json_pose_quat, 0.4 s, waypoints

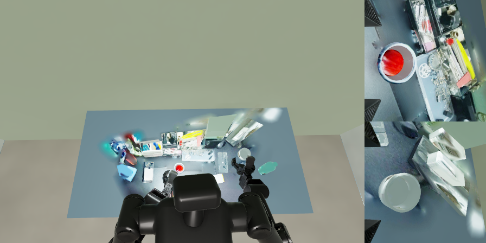R 334 -392 109, 63 -21 -75, -31 -95 0, 103. L 255 71 87, 62 -26 -74, -39 -92 0, 103. Camera 39 38 1516, 39 -1 -92, -2 -100 0
{"right": {"position": [0.334, -0.392, 0.109], "rotation": [0.055, 0.923, -0.150, 0.351], "gripper": 0.103}, "left": {"position": [0.255, 0.071, 0.087], "rotation": [0.071, 0.915, -0.185, 0.351], "gripper": 0.103}}

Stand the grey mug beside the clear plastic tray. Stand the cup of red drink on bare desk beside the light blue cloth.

{"right": {"position": [0.368, -0.420, 0.078], "rotation": [0.060, 0.918, -0.166, 0.354]}}
